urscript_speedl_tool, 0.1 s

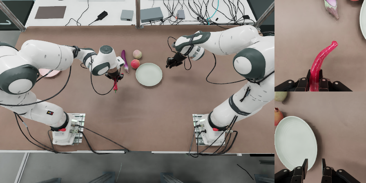R 232 1010 656, -46 89 -6, 88 46 9, 32. L -179 1000 533, 2 100 1, 99 -2 -16, 18. Camera 1127, -2 92 40, 100 2 0

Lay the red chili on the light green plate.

speedl(in_tool([0.000, 0.000, 0.000, 0.00, 0.00, 0.00]), a=5) # right
rq_move(164) # right
speedl(in_tool([0.076, 0.121, 0.001, 0.00, 0.00, 0.00]), a=5) # left
rq_move(255) # left
